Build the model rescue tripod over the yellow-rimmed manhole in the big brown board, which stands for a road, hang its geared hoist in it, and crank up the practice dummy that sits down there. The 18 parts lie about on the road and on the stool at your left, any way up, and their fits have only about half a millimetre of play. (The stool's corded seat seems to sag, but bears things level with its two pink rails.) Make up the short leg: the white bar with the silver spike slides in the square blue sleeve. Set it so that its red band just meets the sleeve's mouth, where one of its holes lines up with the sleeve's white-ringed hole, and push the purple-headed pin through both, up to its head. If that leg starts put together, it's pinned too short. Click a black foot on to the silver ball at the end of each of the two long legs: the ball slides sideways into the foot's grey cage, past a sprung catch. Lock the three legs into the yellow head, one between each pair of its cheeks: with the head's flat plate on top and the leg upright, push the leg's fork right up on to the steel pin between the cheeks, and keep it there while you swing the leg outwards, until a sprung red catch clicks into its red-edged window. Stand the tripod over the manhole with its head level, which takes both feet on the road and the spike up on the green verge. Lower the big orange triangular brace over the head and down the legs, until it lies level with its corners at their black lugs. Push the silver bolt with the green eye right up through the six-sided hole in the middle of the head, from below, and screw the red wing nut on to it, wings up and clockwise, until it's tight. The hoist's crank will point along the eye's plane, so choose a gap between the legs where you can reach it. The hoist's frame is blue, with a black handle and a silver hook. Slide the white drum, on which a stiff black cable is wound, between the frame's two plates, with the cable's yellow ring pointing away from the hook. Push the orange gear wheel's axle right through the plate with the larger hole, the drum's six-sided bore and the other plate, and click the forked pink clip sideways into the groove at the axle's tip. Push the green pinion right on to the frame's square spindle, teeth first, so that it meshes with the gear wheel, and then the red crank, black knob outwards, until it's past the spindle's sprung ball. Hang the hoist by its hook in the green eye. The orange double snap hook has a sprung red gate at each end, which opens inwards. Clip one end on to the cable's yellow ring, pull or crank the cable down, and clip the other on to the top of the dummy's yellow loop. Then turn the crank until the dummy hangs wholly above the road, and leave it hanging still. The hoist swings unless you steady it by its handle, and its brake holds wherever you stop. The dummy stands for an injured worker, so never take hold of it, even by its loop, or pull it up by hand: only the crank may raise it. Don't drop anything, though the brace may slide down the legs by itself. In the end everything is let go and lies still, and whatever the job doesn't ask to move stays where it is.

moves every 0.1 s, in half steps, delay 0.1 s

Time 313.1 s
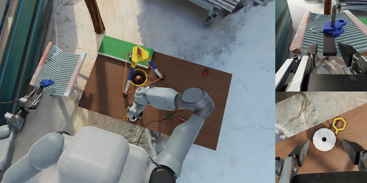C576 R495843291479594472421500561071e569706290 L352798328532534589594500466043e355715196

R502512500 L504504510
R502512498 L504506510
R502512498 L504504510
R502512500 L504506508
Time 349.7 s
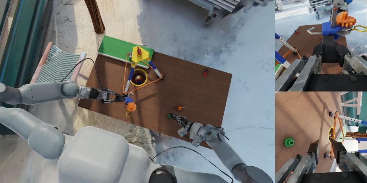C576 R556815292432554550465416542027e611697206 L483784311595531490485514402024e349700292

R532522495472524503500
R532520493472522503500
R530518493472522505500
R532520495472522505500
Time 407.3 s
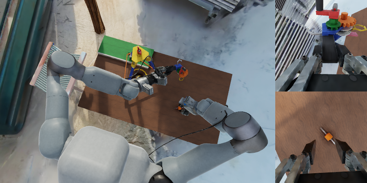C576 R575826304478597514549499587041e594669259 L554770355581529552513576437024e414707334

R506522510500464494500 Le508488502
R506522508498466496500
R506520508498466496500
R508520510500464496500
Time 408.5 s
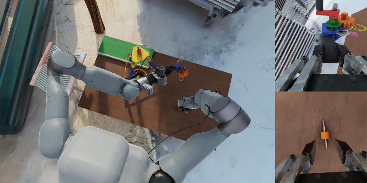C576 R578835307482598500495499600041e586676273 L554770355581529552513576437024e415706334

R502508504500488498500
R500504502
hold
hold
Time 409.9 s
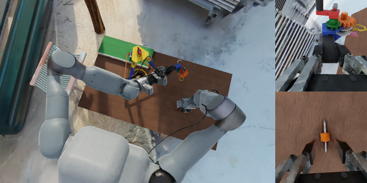C576 R578841307481598500490499600041e585682275 L554770355581529552513576437024e415706334

R496512502
R496512504
R496512502
R496512502
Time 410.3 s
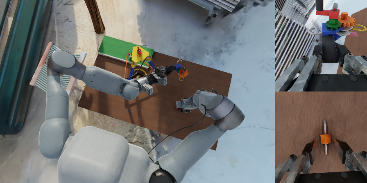C576 R577843307481598500490499600041e585684276 L554770355581529552513576437024e415706334

R496512502
R496512502
R496512502
R496514504
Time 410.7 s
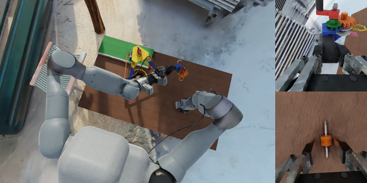C576 R577846307481598500490499600041e585686277 L554770355581529552513576437024e415706334

R496512504
R498508504500502500460
R498502504502502500460
R498500502502500500469
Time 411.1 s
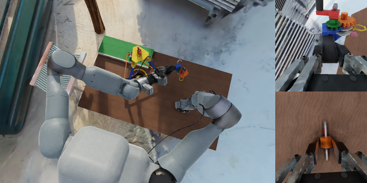C576 R577847307481598500491498600022e585687277 L554770355581529552513576437024e415706334

R498500500500500500479
R498500498500500500479
R498500498500500500479
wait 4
R498456502500502502490
R498414504502506504490
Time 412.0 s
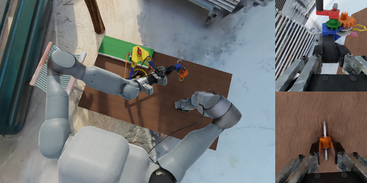C576 R576842307481598501491498600022e586682274 L554770355581529552513576437024e415706334

R501394520508516510490
R497400522513522517490
R497408524515526519490e552454408
R497412526515526519490e552464402
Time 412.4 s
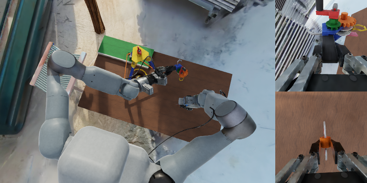C576 R576825311473596511505490599022e591672263 L554770355581529552513576437024e415706334

R493418530517526521490
R493424532517526521490
R497432528517526519490
R497436526515526519490
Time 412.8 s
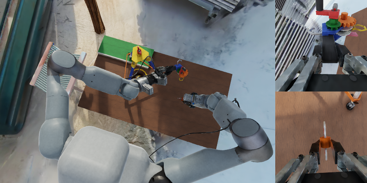C576 R576810317463589528526481595022e599668246 L554770355581529552513576437024e415706334

R497442526515526519490
R497444526517526519490e525510427
R497452526517526519490e525518429
R497456528517526521490
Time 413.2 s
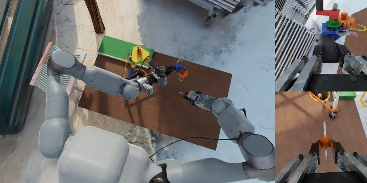C576 R575798323458578547549476584022e604669232 L554770355581529552513576437024e415706334

R495460530517526519490
R497464530515526519490
R495470526515524519490
R499472528517526519490
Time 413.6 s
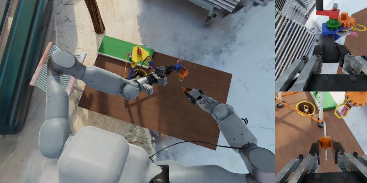C576 R575792329459566563567475570022e607673223 L554770355581529552513576437024e415706334

R495482526515524519490
R495492520513518517490
R497498514511514514490e509530486
R498498508504510506490
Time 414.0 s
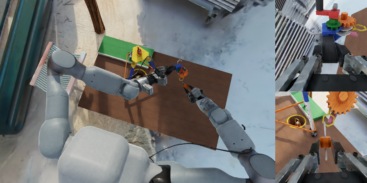C576 R575790333461557572577477560022e609678219 L554770355581529552513576437024e415706334

R496498510504510506490
R497496514508510510490
R499502512509512512490
R503504512506514510490
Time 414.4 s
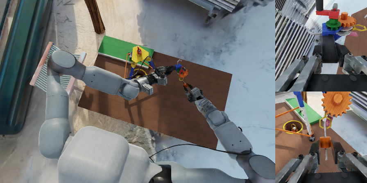C576 R574790335464552577582479553022e610681218 L554770355581529552513576437024e415706334

R500500510504508506490
hold
hold
hold
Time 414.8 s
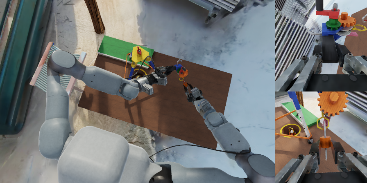C576 R574790336465549580585480550022e610683219 L554770355581529552513576437024e415706334

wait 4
R498502502
R494504504502504500490
R494504504
R488506503
R492506508
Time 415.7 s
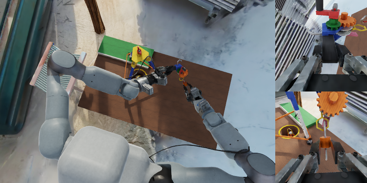C576 R573791337467549581585479548022e610683220 L554770355581529552513576437024e415706334

R496506506
R502504504
R502502500
hold
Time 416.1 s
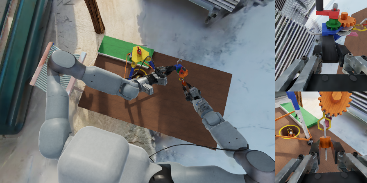C576 R573792337466549581585480548022e610683222 L554770355581529552513576437024e415706334

hold
R498504506
R496508510
R498512508
R504514504
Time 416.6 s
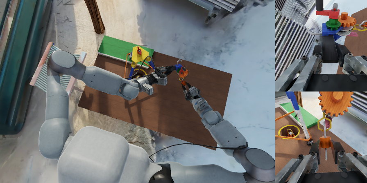C576 R572793339466549581585480548022e610684225 L554770355581529552513576437024e415706334

R506516500
R508514498
R506510498
R506508498
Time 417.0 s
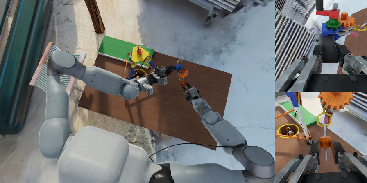C576 R573796338466549581585480548022e610685226 L554770355581529552513576437024e415706334

R506508496e503514488
R506508494e503514484
R506506496
hold
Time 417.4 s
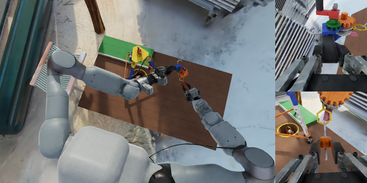C576 R574797338466548581585480548022e610686224 L554770355581529552513576437024e415706334

hold
hold
R502502500500498498524
R502502500500498498524
R502500500500500500521
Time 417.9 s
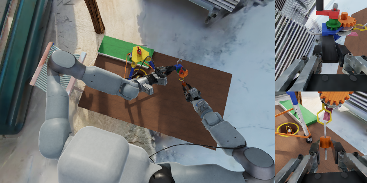C576 R574797338466549581585479548040e610687224 L554770355581529552513576437024e415706334

R498500500500500500507
hold
hold
hold
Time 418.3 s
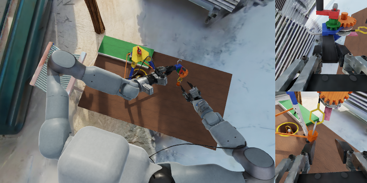C576 R574797338466549581585479548044e610687224 L554770355581529552513576437024e415706334

hold
hold
hold
hold
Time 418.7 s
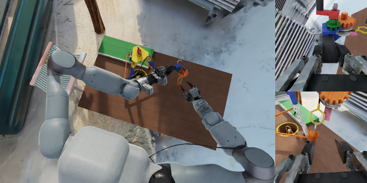C576 R574797338466549581585479548044e610687224 L554770355581529552513576437024e415706334

hold
hold
hold
hold
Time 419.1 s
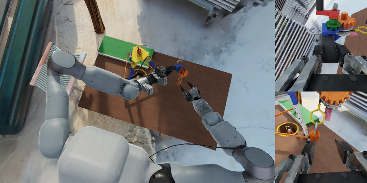C576 R574797338466549581585479548044e610686224 L554770355581529552513576437024e415706334

hold
hold
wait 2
R511486475
R520470451
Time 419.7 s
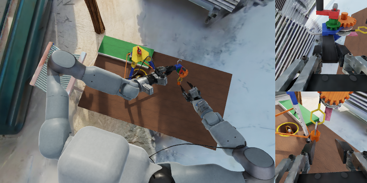C576 R574796336466549580584478549044e610687221 L554770355581529552513576437024e415706334

R524468447
R511480473
R502490494
L479518485492498502490
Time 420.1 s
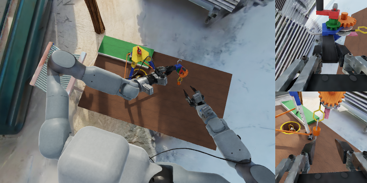C576 R577792330466549581585479548044e611687209 L553771355581529552513576436024e413707334

L461538472484496503490
L450548464480498503490
L450550464480498505490
L450548464480498505490
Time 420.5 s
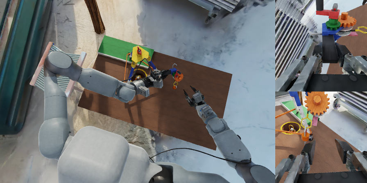C576 R577792330466549581585479548044e611687209 L544779349579538549513567427024e408709332

L452548462480498503490
L450550462480498503490
L448550462480498503490
L450548462480498503490e453522484
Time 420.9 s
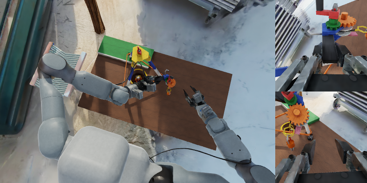C576 R577792329466549581585479548044e611687209 L536788343577545545513558420024e401711331

L448546464480496505490e453522482
L446542464480496505490
L446538464480496503490
L444538464482494503490
